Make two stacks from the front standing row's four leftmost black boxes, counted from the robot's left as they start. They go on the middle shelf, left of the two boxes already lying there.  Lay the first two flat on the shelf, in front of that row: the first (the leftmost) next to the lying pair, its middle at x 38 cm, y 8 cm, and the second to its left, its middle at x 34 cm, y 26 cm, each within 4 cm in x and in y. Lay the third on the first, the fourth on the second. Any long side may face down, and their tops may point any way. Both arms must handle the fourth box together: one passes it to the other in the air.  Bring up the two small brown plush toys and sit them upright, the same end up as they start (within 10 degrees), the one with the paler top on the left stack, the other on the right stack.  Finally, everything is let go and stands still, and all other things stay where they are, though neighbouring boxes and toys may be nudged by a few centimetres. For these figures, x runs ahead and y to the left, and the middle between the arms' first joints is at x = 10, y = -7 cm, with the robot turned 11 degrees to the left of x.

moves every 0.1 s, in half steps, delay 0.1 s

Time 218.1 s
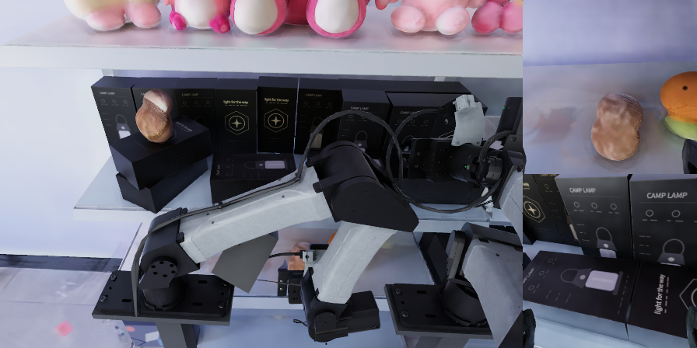C536 R572590381471537588596514526097 L526665377496528596600502504098

L505572534496494513500
L497560529494496515500
L494550523495498509500
L493542521497498505500
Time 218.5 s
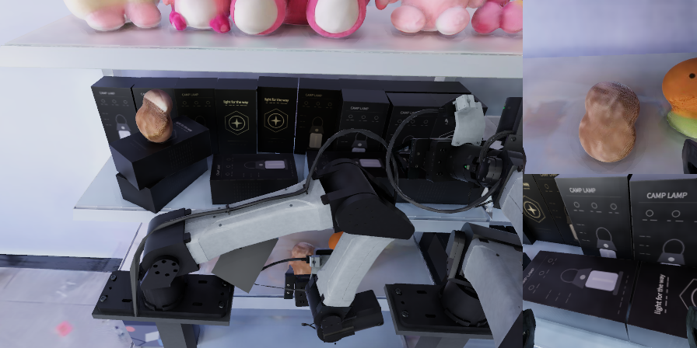C536 R572590381471537588596514526097 L530674382493527596600501507098

L489540518497498507500
L486534516497498509500
L486528514497498507500
L486526512497498507500
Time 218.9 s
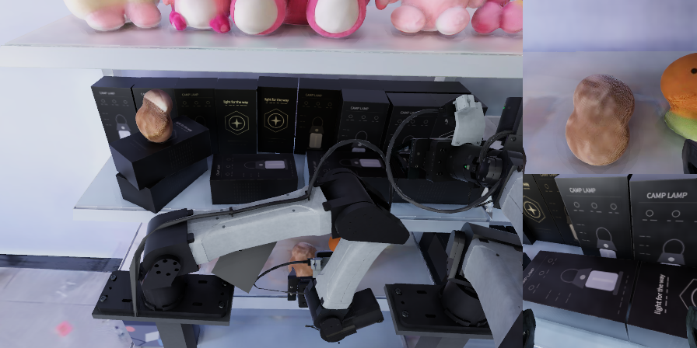C536 R572590381471537588596514526097 L531679385492527596600500508098

L486524512497498507500
L485524510497500505500
L485524510
L483522507495500509500
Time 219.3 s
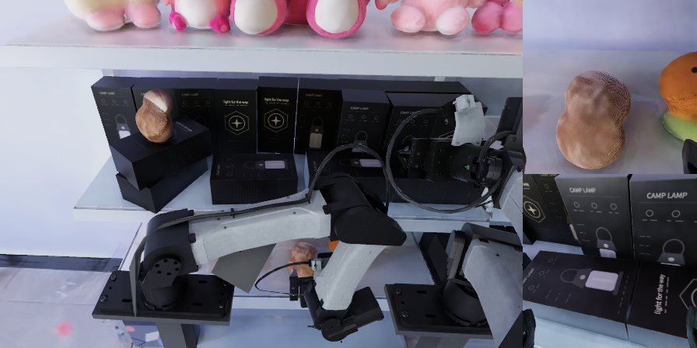C536 R572590381471537588596514526097 L532681387492526596600497509098

L481518505495500509500
L482514503495500507500
L480512501495500507500
L480512501495500507500
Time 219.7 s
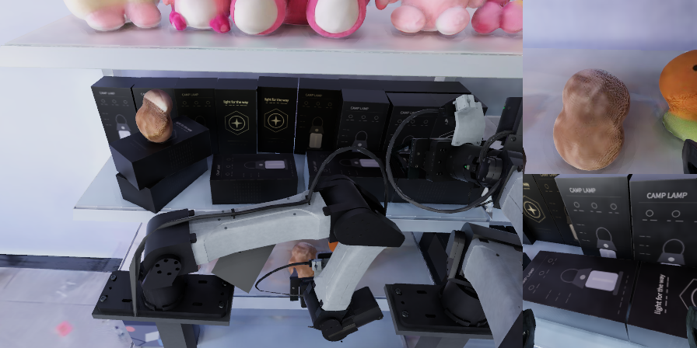C536 R572590381471537588596514526097 L533682387492526596600498509098

L480512501495500507500
L480512501495500507500
L484508499497500507500
L488504498
L491502497
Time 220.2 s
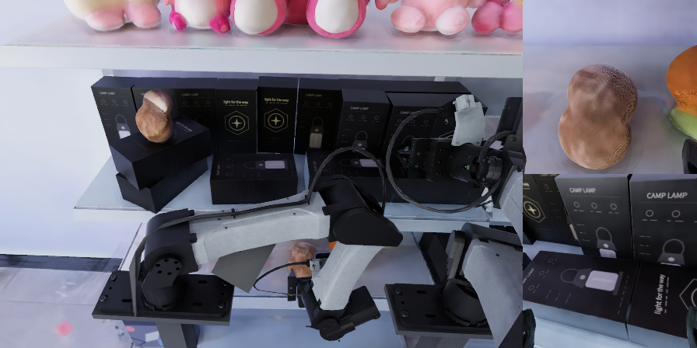C536 R572590381471537588596514526097 L531683387491528596600500509098

L496500499
hold
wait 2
R498518502487506508500
R497538507474514514500
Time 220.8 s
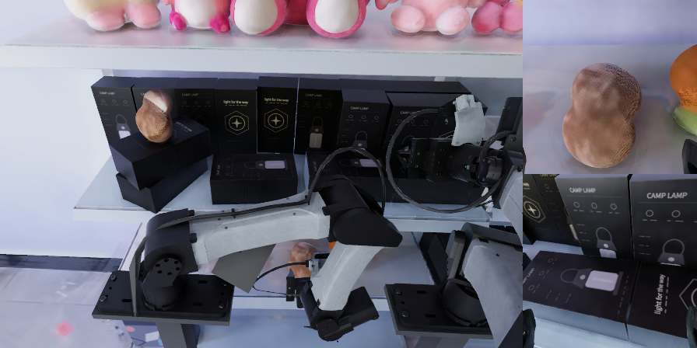C536 R572590381470537588595515526097 L530683387491528596600501509098

R493548507466516518500
R495550505464520518500
R492544503466520516500
R490542502466520516500
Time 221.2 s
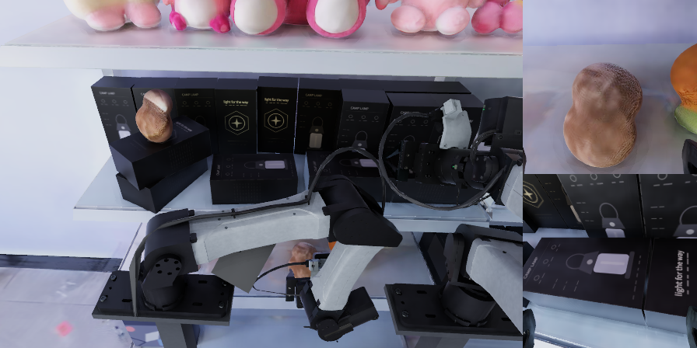C536 R567597382469549582594527520097 L530683387491528596600501509098

R490542502466520514500
R490544500465520512500
R486540500465522512500
R484538501467522509500
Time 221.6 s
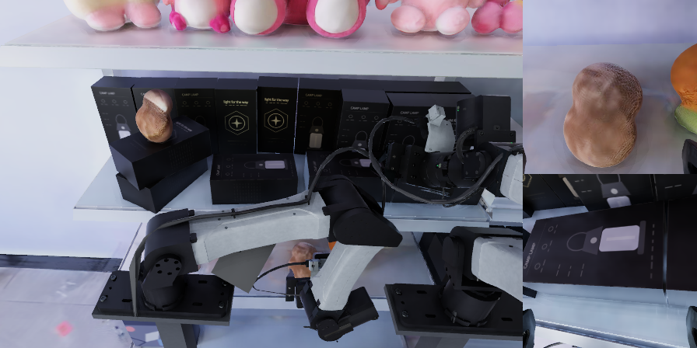C536 R563603381468561573592537510097 L530683387491528596600501509098

R481532505469524509500
R478526512471524509500
R466520516471526509500
R456520517471526507500
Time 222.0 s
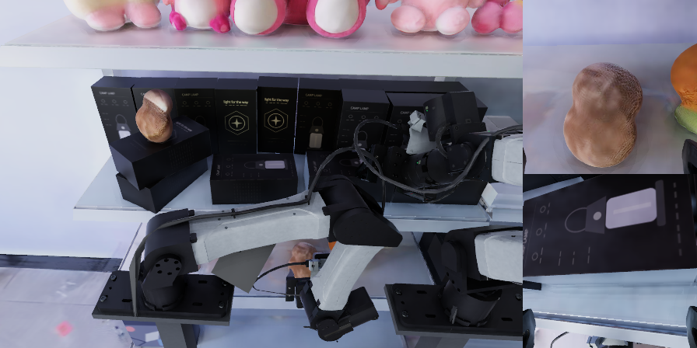C536 R555608382468571563591542499097 L530683387491528596600501509098

R450516516474524504500
R456514517478524504500
R464512516484522503500
R472504513490518502500
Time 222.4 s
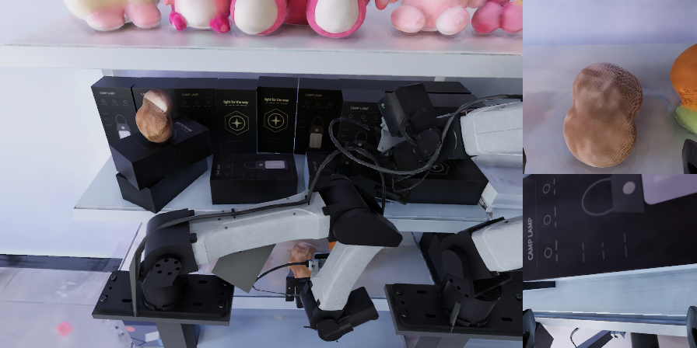C536 R545611383469578554589543489097 L530683387491528596600501509098

R477502508492512499500
R483502507496508499500
R487502504496506499500
R490506502
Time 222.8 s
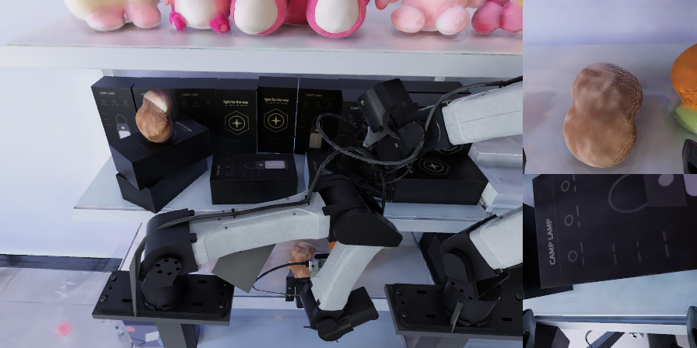C536 R540610384469580552589544485097 L530683387491528596600501509098

R490504504498502498500
R490504504
R488502504497500496500
R491502506
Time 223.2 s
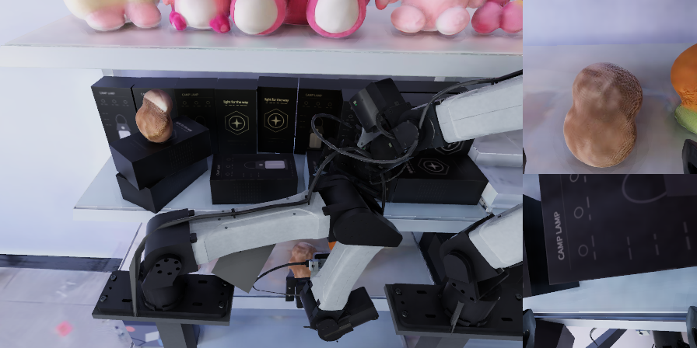C536 R537610384468580551588545486097 L530683387491528596600501509098

R499504504
R507506503
R509506503
R509506503
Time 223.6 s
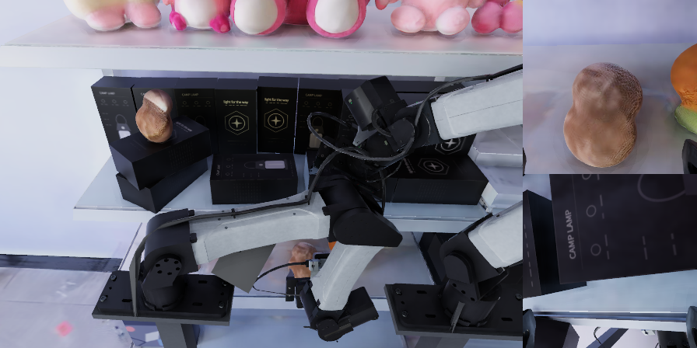C536 R536610384468580550588545486097 L530683387491528596600501509098

R509506503
R506506501
R506504501
R504502499
hold
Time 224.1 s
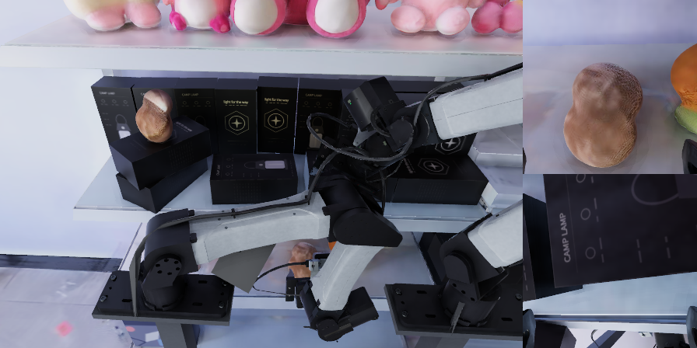C536 R537610384469581551589543485097 L530683387491528596600502509098

hold
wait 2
R480502499496504503500
R462502500492508503500
R450506494490510502500
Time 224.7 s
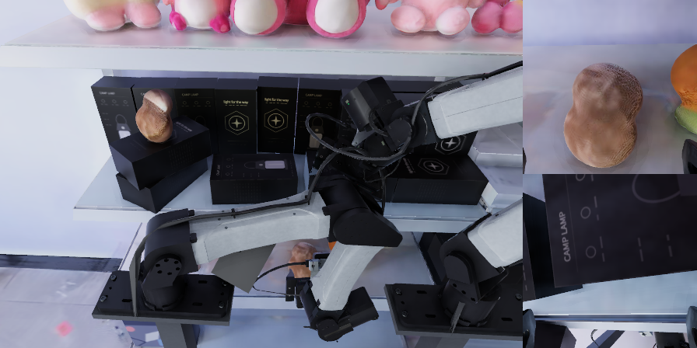C536 R534611384470582549589543484097 L530683387491528596600502509098

R450508492490512502500
R452510490490512500500
R452510490490512500500
R450508490492512499500
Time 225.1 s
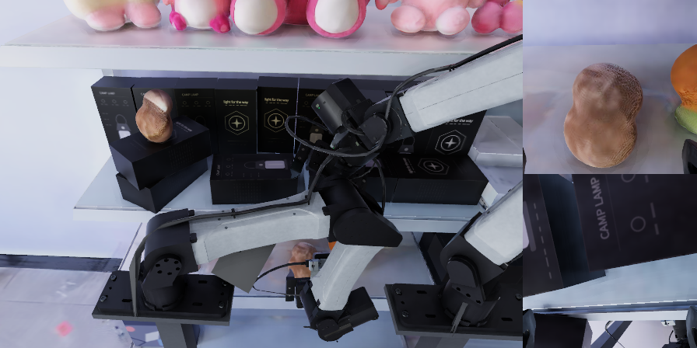C536 R524612382471585545589541479097 L530683387491528596600502509098

R449508488492512499500
R468506493496510501500
R489504498498508500500
R502502502500506500500
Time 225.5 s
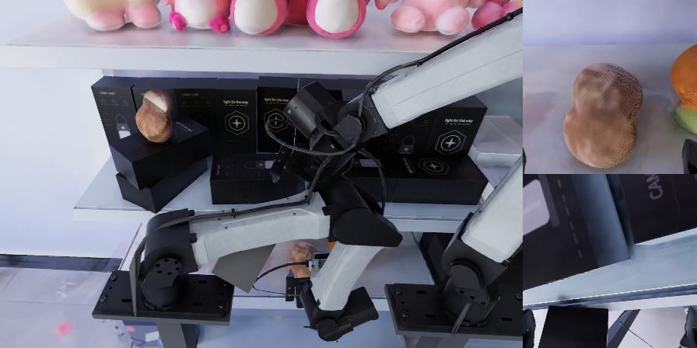C536 R518613381473586543588540475097 L530683387491528596600502509098

hold
hold
hold
hold
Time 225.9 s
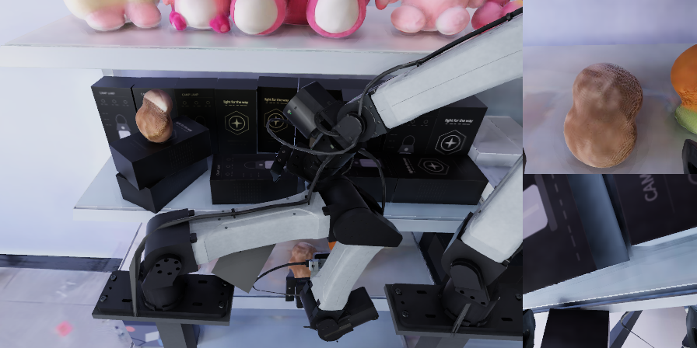C536 R518613381474586543588540473097 L530683387491528596600502509098

hold
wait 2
R490500502
R478498504500500502500
R470498503498500502500
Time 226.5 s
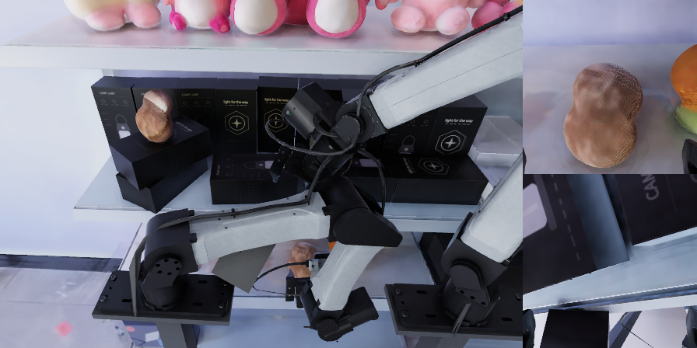C536 R517613381474586543588540474097 L530683387491528596600502509098

R470500501
R471502499496502503500
R473504494
R472506492496502503500
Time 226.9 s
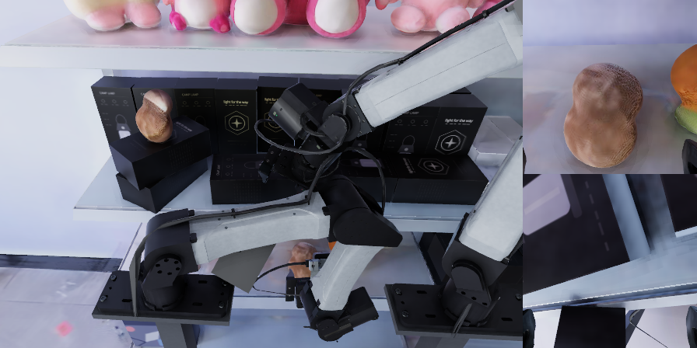C536 R512614381473587542588540473097 L530683387491528596600502509098

R474506488494500501500
R475508486494502501500
R477508485494502501500
R486508488
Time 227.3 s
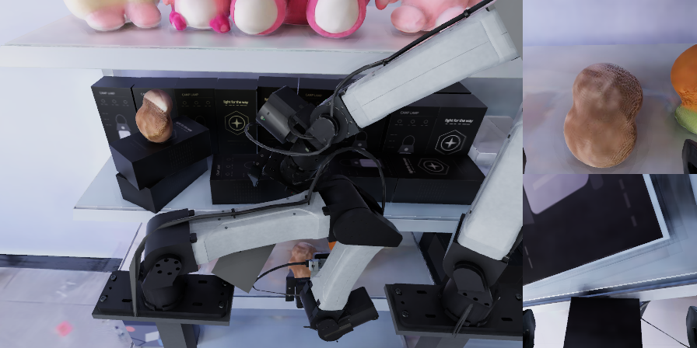C536 R507615378473588540588540473097 L530683387491528596600502509098

R490508489494502499500
R490508489
R486508490496500499500
R488508488496500499500
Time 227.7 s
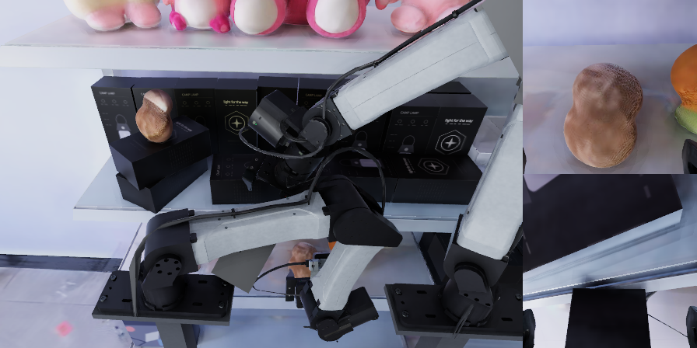C536 R505616376473589538588538472097 L530683387491528596600502509098

R490508487496502499500
R492508487494502499500
R494508491
R497504494
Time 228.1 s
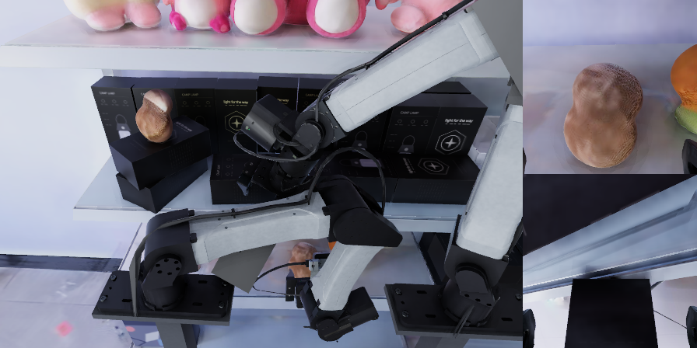C536 R504617375474590536588537471097 L530683387491528596600502509098

R497502496
hold
hold
R500502498
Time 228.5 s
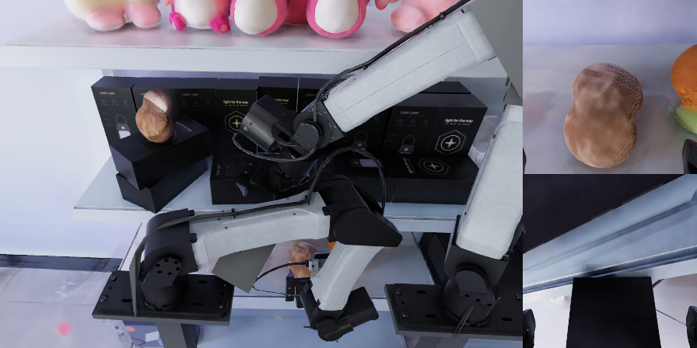C536 R503617374475590535588537470097 L530683387491528596600502509098

R500502498
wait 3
R497506492494498501500
R494510487490498504500
R489514482487496504500
R486516478487494506500
R484516478485494507500
R484514478485494507500
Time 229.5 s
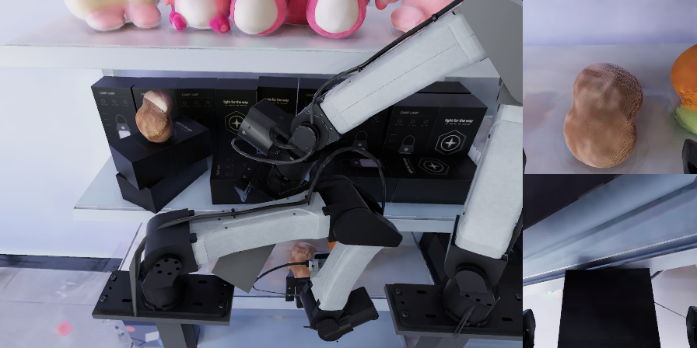C536 R502620372473592529588536469097 L530683387491528596600502509098

R482514479485494509500
R480512479487494508500
R480512479487494508500
R480514479485492509500
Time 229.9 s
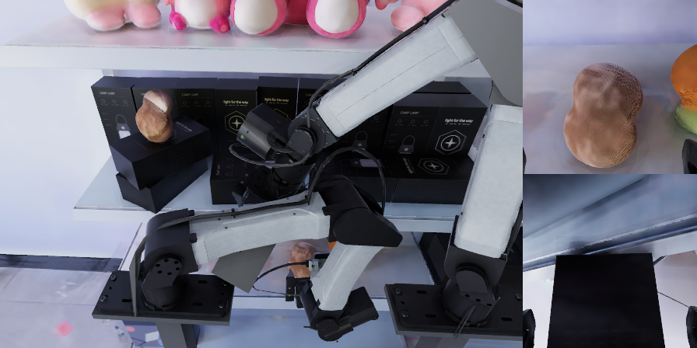C536 R501622369471593522588535469097 L530683387491528596600502509098

R483508484489494508500
R483506484491494508500
R484504486491494508500
R486506486491494508500
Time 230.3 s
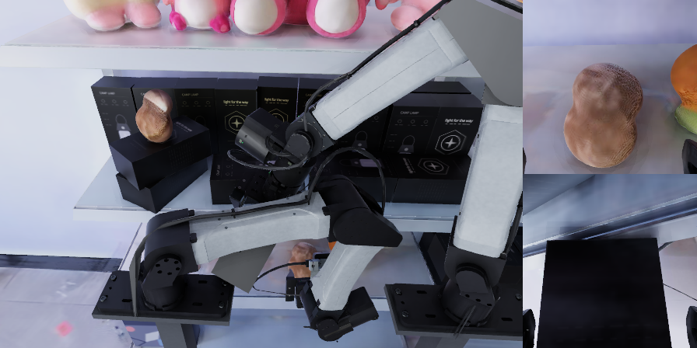C536 R499624367469594517588535469097 L530683387491528596600502509098

R486508486491494508500
R486508486491494508500
R487510484491494506500
R490506487493496505500
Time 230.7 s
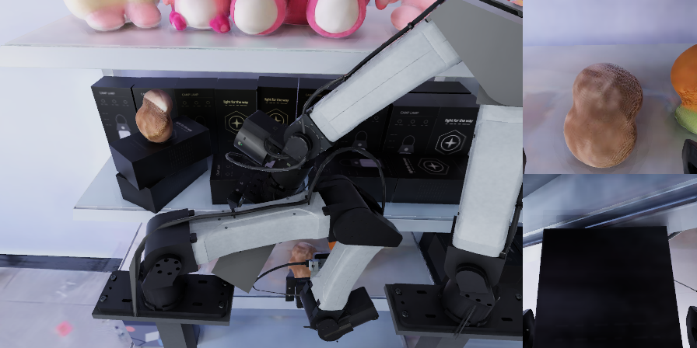C536 R498625365467594513588535469097 L530683387491528596600502509098

R490502491495496505500
R493500495497498505500
R493500497
R493500497
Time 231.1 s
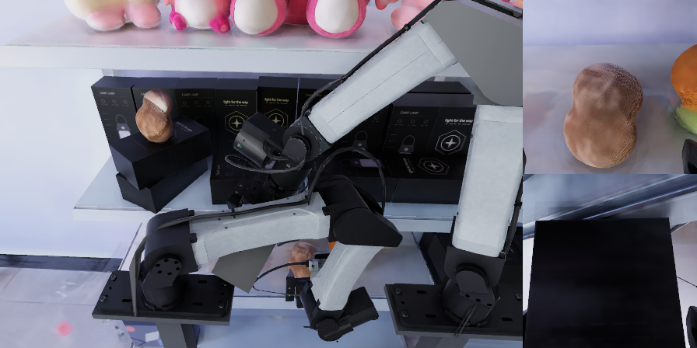C536 R497626365466594511588535469097 L530683387491528596600502509098

R493500497
R496500499
R498500498
hold
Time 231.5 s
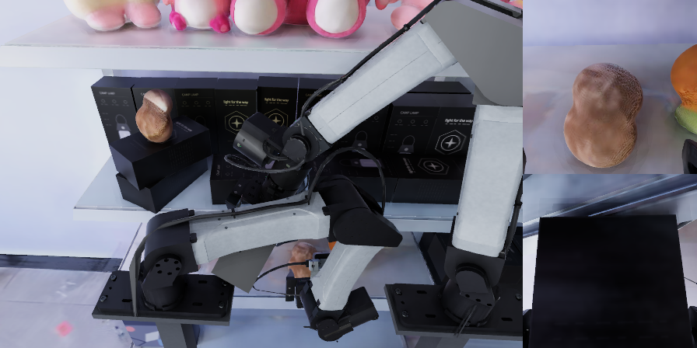C536 R497626364465593510588536469097 L530683387491528596600502509098

hold
hold
R502500500500500500460
R502500500500500500460
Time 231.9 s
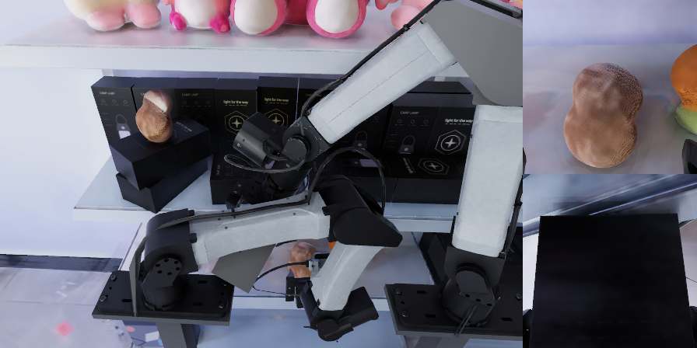C536 R496625364465593510588537469078 L530683387491528596600502509098

R502500500500500500472
R500500502500500500485
R500500500500500500485
R502500500500500500485
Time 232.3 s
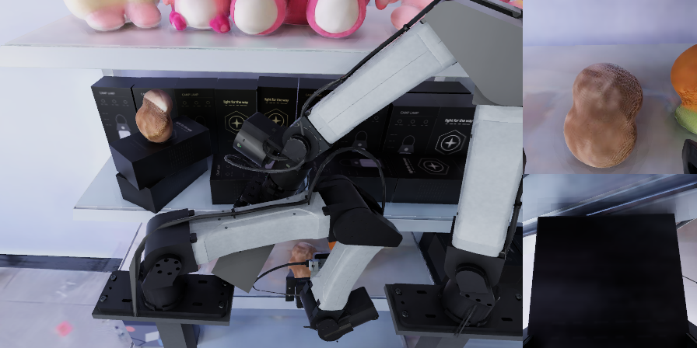C536 R497626364465593510588536469065 L530683387491528596600502509098

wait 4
L499484480500506500500
L496466460498510502500
L494450452503512504500
L501444455506512499500
L490452461506510499500
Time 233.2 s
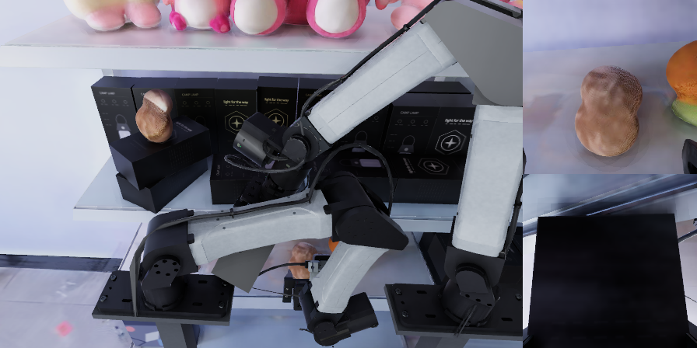C536 R497626364465593510588536469065 L530677381496528596600504503098

L479460461504508501500
L477476459502510502500
L485488460502510498500
L492494473501506496500
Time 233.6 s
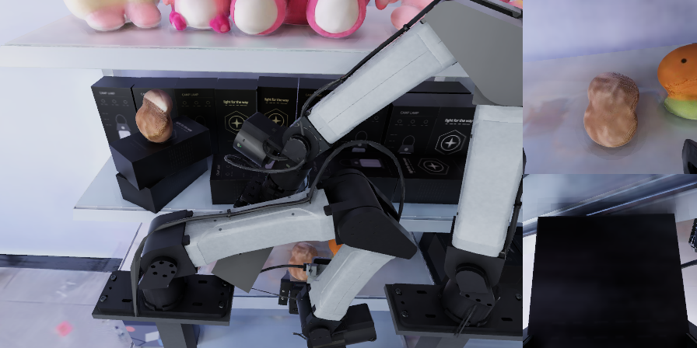C536 R497626364465593510588536469065 L527673375501527596600507497098

L489500482502504498500
L484504488502502502500
L480506489501504506500
L478510489501504508500
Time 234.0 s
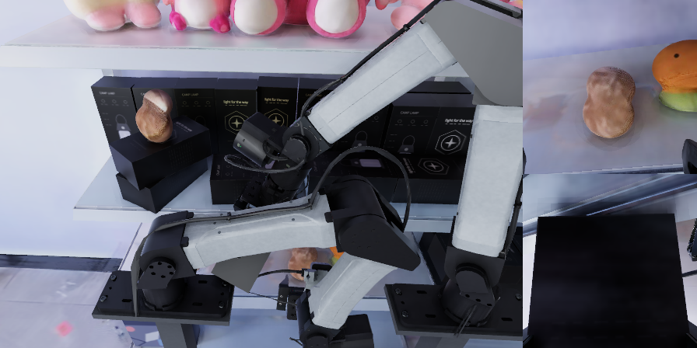C536 R497626364465593510588536469065 L527673372503526596600506495098

L472514490502504510500
L470516491502504512500
L466520489500502512500
L465518494500502512500
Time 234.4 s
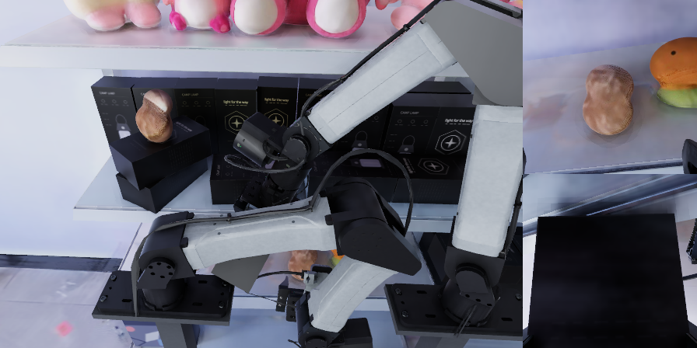C536 R497626364465593510588536469065 L526673371504526596599508493098

L471516495501502508500
L475516496501502508500
L473516496501502508500
L475514498501500508500
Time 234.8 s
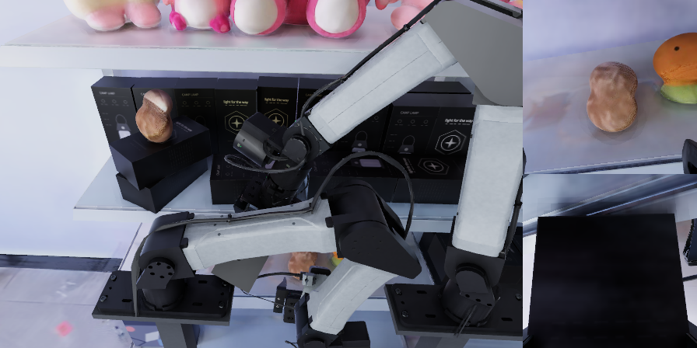C536 R497626364465593510588536469065 L525674371504527596599509493098

L475514498501500508500
L482510499
L489504498
L494502499
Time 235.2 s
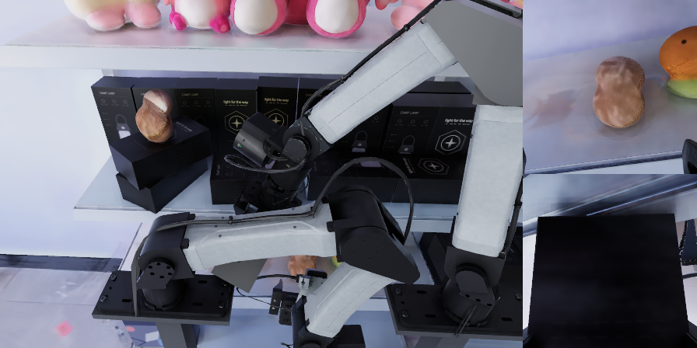C536 R497626364465593510588537469065 L523675371504526596599511493098

hold
hold
hold
hold
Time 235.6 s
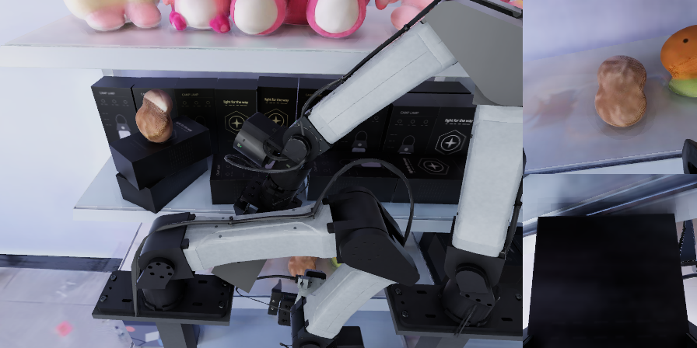C536 R497626364465593510588537469065 L522676370504526596599512493098

hold
R510484509505506505490
R517468517510510511490
R517458516510510513490
R500442522515510520490
R482430525516508524490
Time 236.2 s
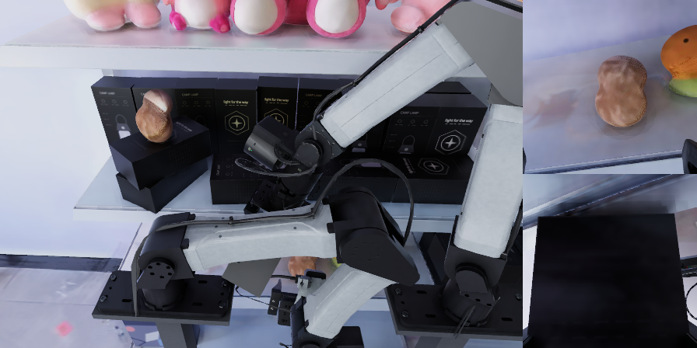C536 R502625363464593513587538468065 L522676370504526596599512493098

R482432523514508524490
R483444523513508520490
R487454522513508516490
R487462522510508513490
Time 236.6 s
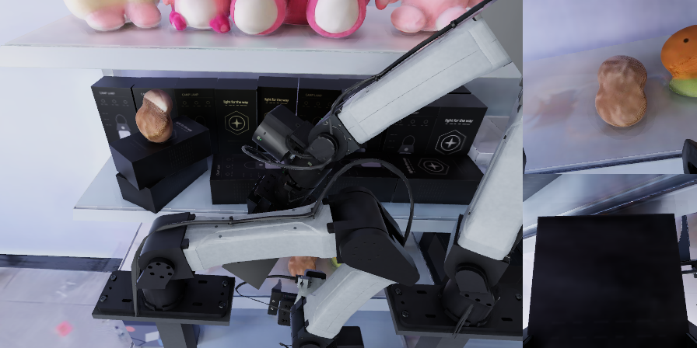C536 R501620364459589517584545469065 L522676370504526596599512493098

R485464521508508511490
R483464521508506513490
R483464521508506513490
R483464519506506513490
